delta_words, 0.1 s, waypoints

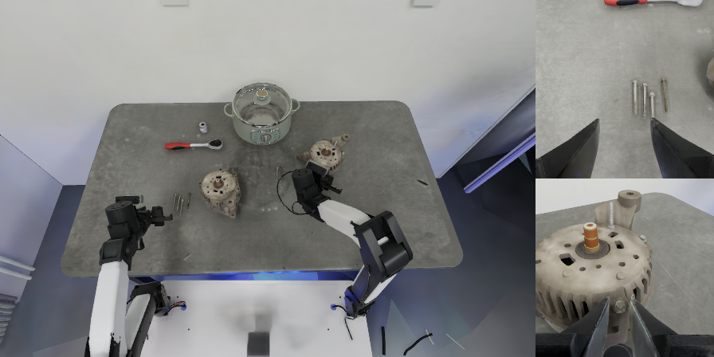R 212 857 534, 46 38 80, 87 0 -50, 15. L -349 822 367, -4 68 74, 100 0 5, 39. Camera 979, 1 86 50, 100 -1 0

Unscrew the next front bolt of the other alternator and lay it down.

R down 2 tipaway 0 open 1 L right 0 open 1
